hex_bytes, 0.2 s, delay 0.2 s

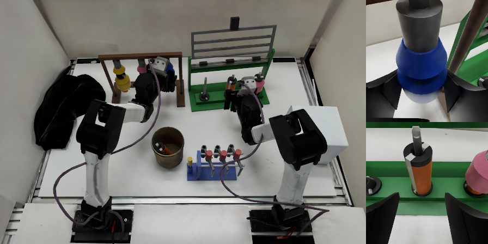R 200 860 658, -12 16 98, 99 1 12, 68. L -75 817 734, 40 7 91, 91 -1 -41, 59. Camera 954, -1 85 52, 100 2 0

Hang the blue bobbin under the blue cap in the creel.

80080080080080080030D7B48038048008008006C5
